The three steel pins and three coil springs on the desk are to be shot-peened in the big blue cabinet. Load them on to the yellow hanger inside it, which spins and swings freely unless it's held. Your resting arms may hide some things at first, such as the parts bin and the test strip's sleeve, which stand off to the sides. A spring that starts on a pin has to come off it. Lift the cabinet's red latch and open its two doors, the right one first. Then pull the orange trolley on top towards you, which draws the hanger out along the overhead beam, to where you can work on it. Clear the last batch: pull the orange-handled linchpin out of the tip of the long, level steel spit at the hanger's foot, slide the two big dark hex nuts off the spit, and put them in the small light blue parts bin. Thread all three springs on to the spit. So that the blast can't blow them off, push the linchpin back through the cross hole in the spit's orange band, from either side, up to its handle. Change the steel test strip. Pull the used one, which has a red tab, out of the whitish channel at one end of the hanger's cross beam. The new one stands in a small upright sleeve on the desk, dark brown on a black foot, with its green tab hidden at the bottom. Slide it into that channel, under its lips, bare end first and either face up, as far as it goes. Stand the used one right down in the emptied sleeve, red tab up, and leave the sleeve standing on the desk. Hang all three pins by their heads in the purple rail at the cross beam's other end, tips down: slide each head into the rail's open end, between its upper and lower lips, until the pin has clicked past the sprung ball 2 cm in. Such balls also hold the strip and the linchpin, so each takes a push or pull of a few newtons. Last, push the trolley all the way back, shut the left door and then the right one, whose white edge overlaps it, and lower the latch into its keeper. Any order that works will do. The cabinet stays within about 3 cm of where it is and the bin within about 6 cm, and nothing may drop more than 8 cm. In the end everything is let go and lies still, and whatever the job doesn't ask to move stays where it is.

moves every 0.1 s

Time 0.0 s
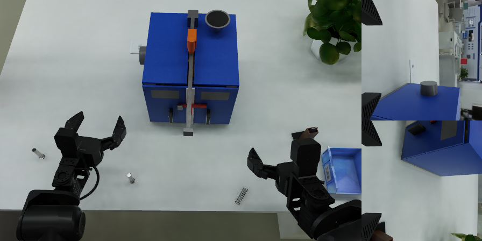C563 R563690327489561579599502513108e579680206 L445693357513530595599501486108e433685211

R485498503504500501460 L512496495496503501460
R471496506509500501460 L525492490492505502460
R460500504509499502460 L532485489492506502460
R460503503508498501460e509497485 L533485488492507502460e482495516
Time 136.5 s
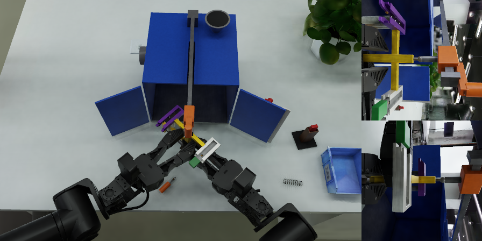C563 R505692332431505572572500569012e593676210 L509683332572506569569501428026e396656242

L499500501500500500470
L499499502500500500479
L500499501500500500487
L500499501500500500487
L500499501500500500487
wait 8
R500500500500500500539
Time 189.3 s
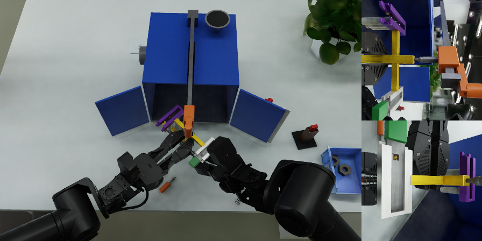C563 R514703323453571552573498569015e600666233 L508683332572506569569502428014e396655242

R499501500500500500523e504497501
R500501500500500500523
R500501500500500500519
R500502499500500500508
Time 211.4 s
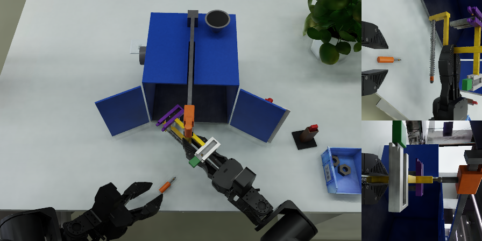C563 R505691332431504573573498569012e596674214 L483706299557561555570500428038e376632227

L499502498
L500502499
L500502499
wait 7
L505505504
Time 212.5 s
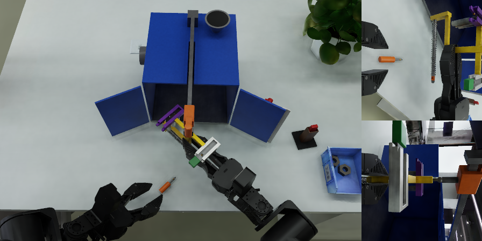C563 R505691332431504573573498569012e596674214 L484707299557562555569500428038e376632228

L509510509
L510512510
L507510510
L506508508501501500500
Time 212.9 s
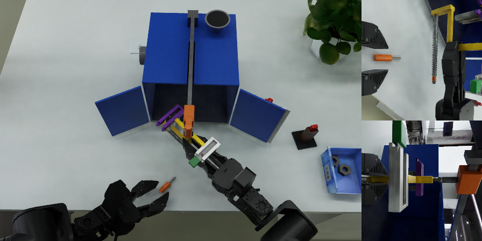C563 R505691332431504573573498569012e596674214 L487711302557562554569500428038e379637231

L503504505
L502503504
L503502505
L504503505
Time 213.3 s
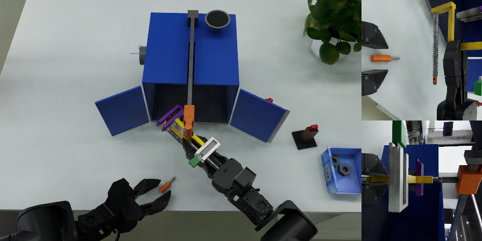C563 R505691332431504573573498569012e596674214 L488713304557561554569500427038e380639232

L504504505
L504504505
L503503504
L501501503
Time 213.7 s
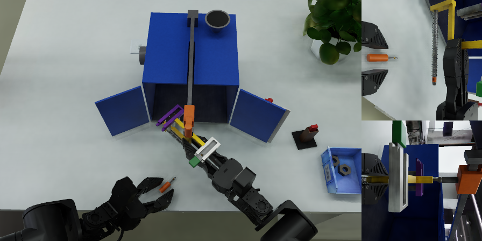C563 R505691332431504573573498569012e596674214 L490714305558561554568500427038e381641234

hold
L499501501500500501462
L499501501500500501462
L499501500499500500471
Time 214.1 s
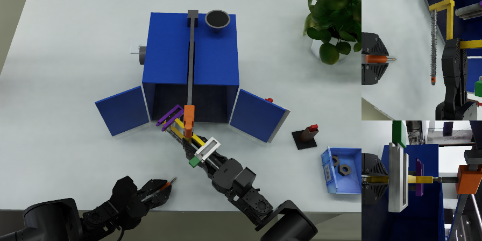C563 R505691332431504573573498569012e596674214 L491714305558561554568500427013e382641234

L498502499499499500488
L498502500500499500488
L498502499500500501488
L498502499
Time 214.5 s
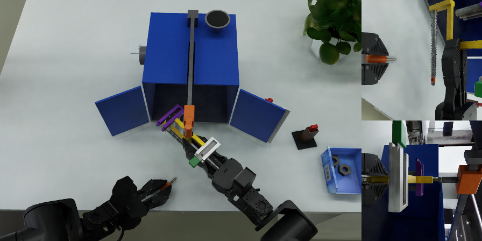C563 R505691332431504573573498569012e596674214 L491714305558561554568500427013e381641234

L498502500
L498502500
L498502500
L498502500
L498502500
L498502499
L498501499
L499489499
L499476499
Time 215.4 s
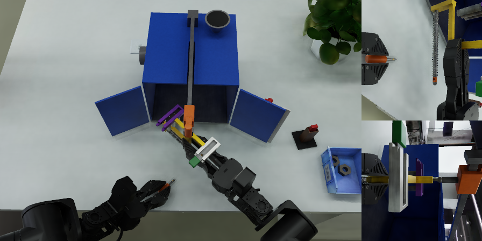C563 R505691332431504573573498569012e596674214 L490713304557563553568500427013e381640234

L501478502
L503486504
L516492501
L531489500
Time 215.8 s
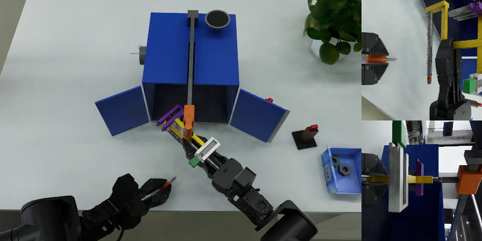C563 R505691332431504573573498569012e596674214 L493709305556563554569501427013e381640235

L533485499
L527487501
L523489503502500498490
L522489502
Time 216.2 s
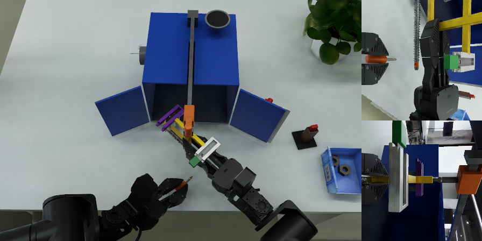C563 R505691332431504573573498569012e596674214 L503706304557562554568501427013e386645240

L517492502
L513493502
L509494505
L507495508
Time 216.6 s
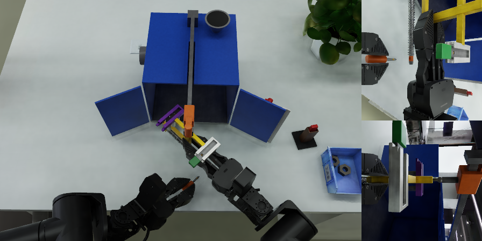C563 R505691332431504573573498569012e596674214 L507705304557562554568500427013e389647243

L507495508
L507495508
L507496507
L507495508
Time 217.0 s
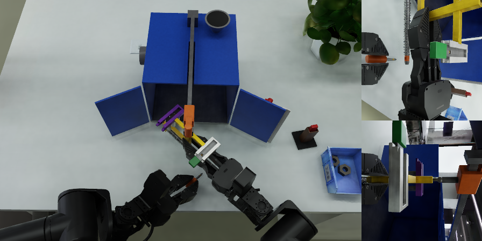C563 R505691332431504573573498569012e596674214 L510705306557562554568500427013e391648244

L504495505
L502495504
L501496503
L501496503
L502495502
L502495502
L502496501
L502496501
L502496501
L502496501
L501496501
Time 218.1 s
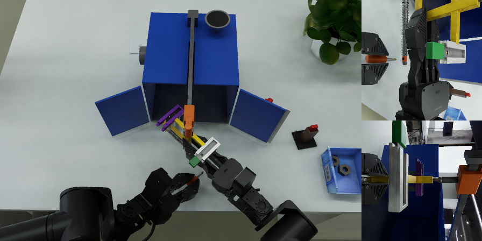C563 R505691332431504573573498569012e596674214 L510705307557561554568501427013e392648245

L501497501
hold
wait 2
L502498503502499500490
L503497505502499499490
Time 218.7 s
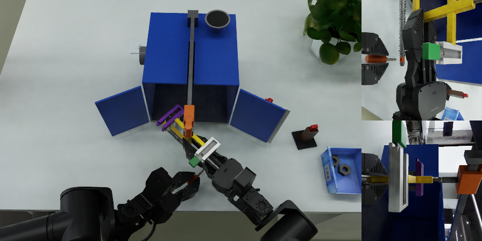C563 R505691332431504573573498569012e596674214 L511704308557560556569502428013e392649245

L505499504
L503501504501499499490
L504500505
L504501504
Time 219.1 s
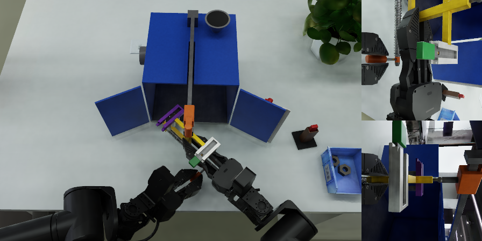C563 R505691332431504573573498569012e596674214 L513703310558558557570501428013e394650246

L505501504499500501490
L504501505
L505500506
L505501506500500501490
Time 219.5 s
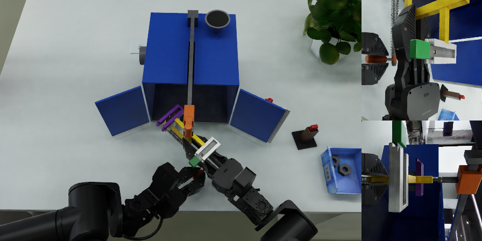C563 R505691332431504573573498569012e596674214 L515704312557559557570502428013e396651248

L503500504
L503500504
L504501505
L504501505
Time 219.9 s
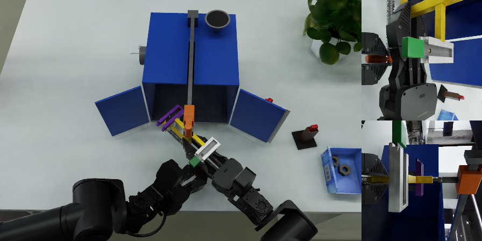C563 R505691332431504573573498569012e596674214 L516704313557559557569502428013e398651250

L503501504
L504501505
L503501504
L500500500
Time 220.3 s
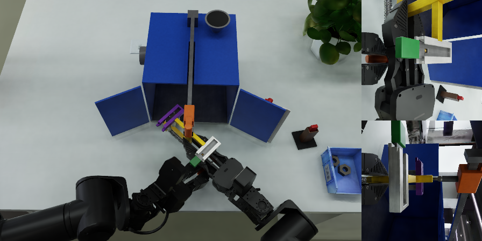C563 R506691333432504573573498569013e596674214 L518703315557559557569502428013e399652251

R498500498 L500500500
R499500498
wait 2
L501500500500500500514
L500500500500500500513
L500500500500500500511
